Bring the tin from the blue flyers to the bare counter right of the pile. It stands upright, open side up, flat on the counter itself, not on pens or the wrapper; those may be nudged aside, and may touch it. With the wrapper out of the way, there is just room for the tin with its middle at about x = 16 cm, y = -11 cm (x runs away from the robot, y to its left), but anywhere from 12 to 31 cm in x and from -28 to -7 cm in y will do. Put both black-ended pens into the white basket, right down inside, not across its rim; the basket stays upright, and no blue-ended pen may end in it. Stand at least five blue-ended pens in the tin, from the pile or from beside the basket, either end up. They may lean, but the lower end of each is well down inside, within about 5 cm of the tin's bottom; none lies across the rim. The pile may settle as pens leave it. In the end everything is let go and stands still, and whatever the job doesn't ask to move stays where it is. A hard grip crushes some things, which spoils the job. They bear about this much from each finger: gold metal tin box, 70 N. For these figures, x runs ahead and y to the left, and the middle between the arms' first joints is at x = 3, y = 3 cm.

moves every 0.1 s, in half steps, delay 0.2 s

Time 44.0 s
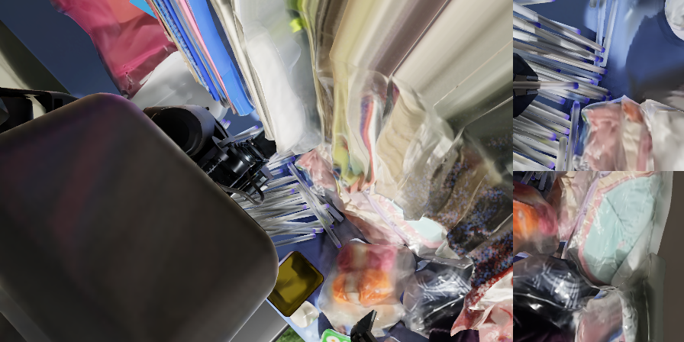C580 R560693224541557571587499450106e528601126 L500716290523595520566500425007e409663289

L494496494
hold
hold
hold
L514486477500512489493
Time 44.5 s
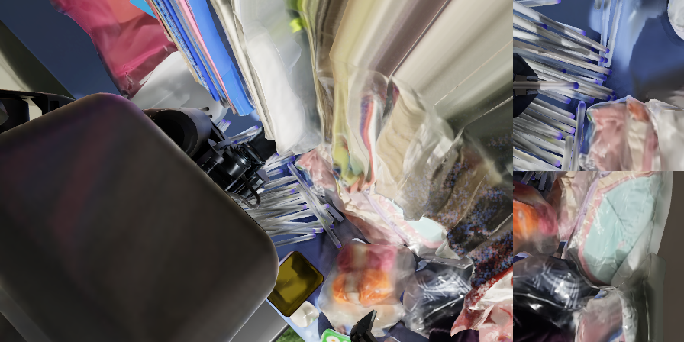C580 R560693224541557571587499450106e528601126 L499715288523595520566500425007e407663289

L530474459498524479493
L532468448497530475493
L532468450498530473493
L528466449498530473493
L527466448500528475493
L525466449500528475493e489494514
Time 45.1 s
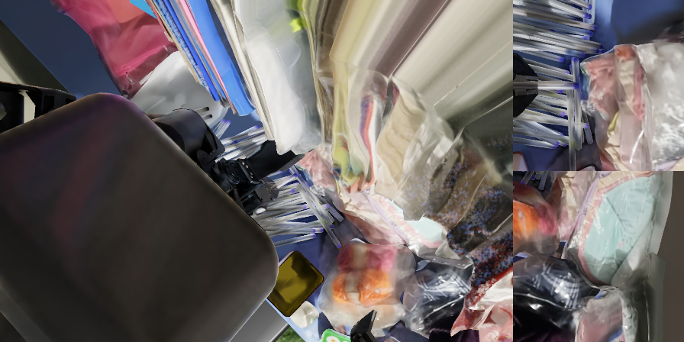C580 R560693224541557571587499450106e528601126 L506709278545589511547487413007e405661292

L525464446498530473493
L521466448498530473493
L518466448498530473493
L515466448500528475493
L515466448500528475493
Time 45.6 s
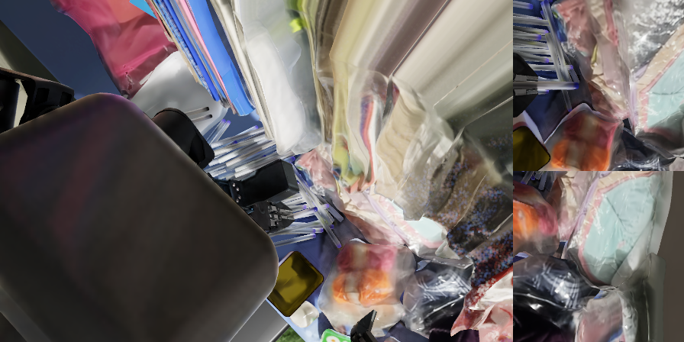C580 R560693224541557571587499450106e528601126 L513700264566575495519478404007e402659297

L514466446498530473493
L513468450498530473493
L510470450500530475493
L507470450500530475493
L505470452498528473493
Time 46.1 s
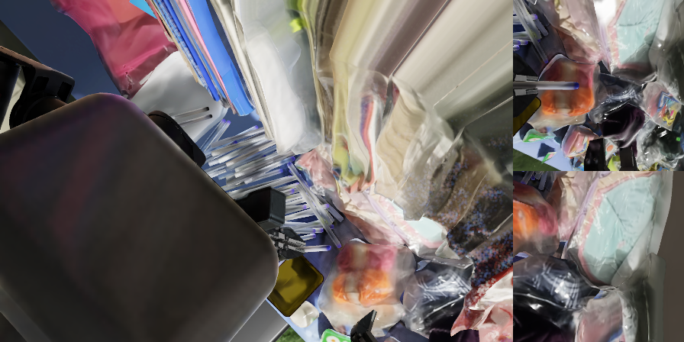C580 R560693224541557571587499450106e528601126 L517691251578557476488476404007e401656304

L504474453500528475493
L501478453498530476493
L501478456498528476493
L500486463500528475493e506500506
L497492463500528475493
